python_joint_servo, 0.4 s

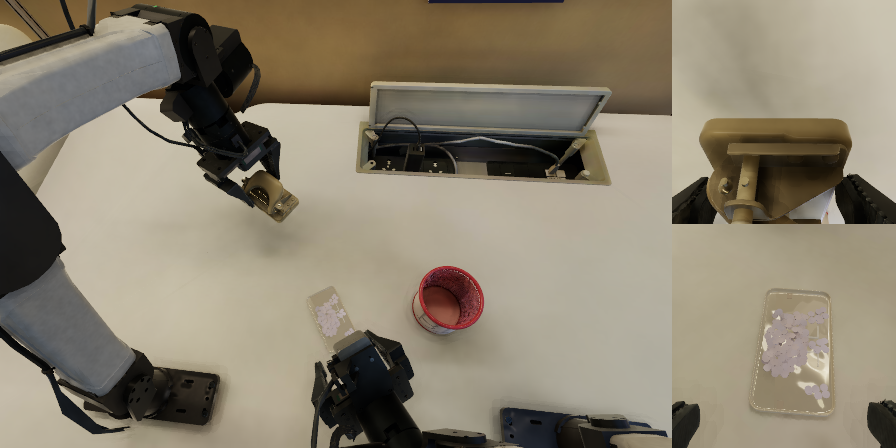R joints 97 93 32 7 45 45, 80 16 47, 66 49 -58, 59 -81 -1, 76. L joints -13 112 93 -77 18 -69, 321 179 113, -18 -28 -94, 83 -55 0, 51. Camera 50 2 566, 42 9 -90, 10 -99 -5
right.servo_j([1.690, 1.619, 0.553, 0.117, 0.791, 0.791])
right.gripper.move(0.076)
left.servo_j([-0.235, 1.958, 1.620, -1.346, 0.322, -1.206])
left.gripper.move(0.051)

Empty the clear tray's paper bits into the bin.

right.servo_j([1.707, 1.646, 0.542, 0.153, 0.900, 0.823])
right.gripper.move(0.077)
left.servo_j([-0.236, 1.955, 1.622, -1.371, 0.326, -1.206])
left.gripper.move(0.010)
